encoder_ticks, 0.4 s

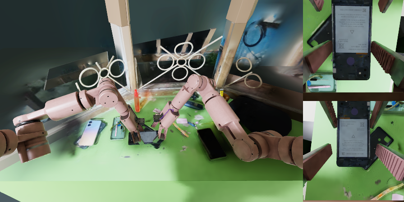R joints -42 106 99 -58 17 96 -74, 484 -6 114, -4 44 -90, 100 9 0, 80. L joints -138 -95 143 -76 -45 81 14, 479 49 99, 2 -33 -94, -100 -8 1, 72. Torso joints 14. Base. Camera 59 1 699, 75 0 -66, 0 -100 0
1569,3251,3178,1388,2240,3139,1201,80,474,970,3672,1183,1540,2974,2209,72,14,0,0,2048

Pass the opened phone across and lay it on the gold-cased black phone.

1564,3260,3176,1426,2233,3097,1193,77,474,970,3672,1183,1540,2974,2209,30,14,0,0,2048
